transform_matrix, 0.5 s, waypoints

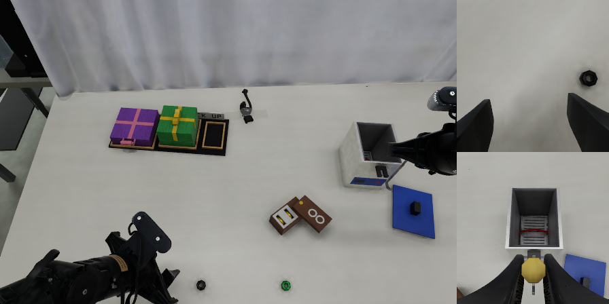R 376 -292 240, 63 -3 -77, -5 -100 0, 14. L 207 148 73, 35 -30 -88, -65 -76 0, 54. Camera 75 18 655, 56 3 -83, 5 -100 0
right matrix: 0.773 -0.045 0.633 0.376 -0.033 -0.999 -0.031 -0.292 0.634 0.003 -0.773 0.240; gripper: 0.014
left matrix: 0.668 -0.654 0.354 0.207 -0.579 -0.756 -0.305 0.148 0.468 -0.002 -0.884 0.073; gripper: 0.054

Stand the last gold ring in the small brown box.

right matrix: 0.769 -0.048 0.638 0.383 -0.040 -0.999 -0.028 -0.293 0.638 -0.003 -0.770 0.153; gripper: 0.000
left matrix: 0.666 -0.661 0.345 0.208 -0.587 -0.750 -0.305 0.149 0.460 0.001 -0.888 0.073; gripper: 0.056
